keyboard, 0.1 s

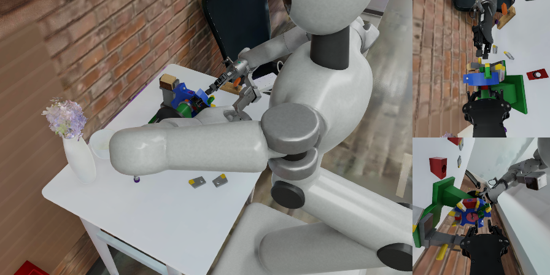R 15 814 984, -59 -8 -80, 43 -87 -23, 28. L -34 811 885, -44 42 79, 44 87 -22, 20. Camera 983, 0 73 68, 100 0 0

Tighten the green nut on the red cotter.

R> x1 L> x5
